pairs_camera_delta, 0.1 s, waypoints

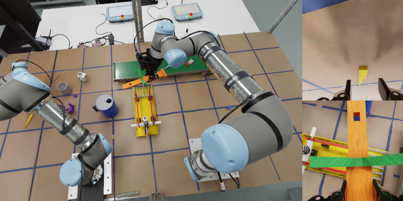R -16 -130 880, -23 50 84, -35 -84 40, 38. L -853 68 1063, -7 93 35, 99 10 -7, 44. Camera 1019, -2 -42 -91

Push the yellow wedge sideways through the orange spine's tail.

R: position x=+0 y=+0 z=+1 rotation rx=+0.2 ry=-0.2 rz=-0.1 grip=-38 | L: position x=+0 y=+10 z=+7 rotation rx=-0.1 ry=+0.4 rz=+0.2 grip=+1
